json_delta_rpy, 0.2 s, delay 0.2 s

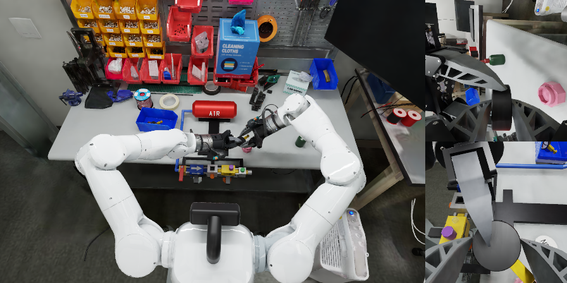R 490 -101 149, -6 68 -73, 100 5 -4, 49. L 489 -95 145, 32 -89 -33, -6 32 -94, 18. Camera -143 2 1061, 56 2 -83, 5 -100 1

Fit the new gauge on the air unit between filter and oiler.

{"right": {"position": {"x": -0.3, "y": -8.6, "z": 9.3}, "grip": 0.92}, "left": {"position": {"x": 0.0, "y": 0.2, "z": -1.0}, "rotation": {"roll": 0.1, "pitch": 0.1, "yaw": 0.1}, "grip": 0.00}}
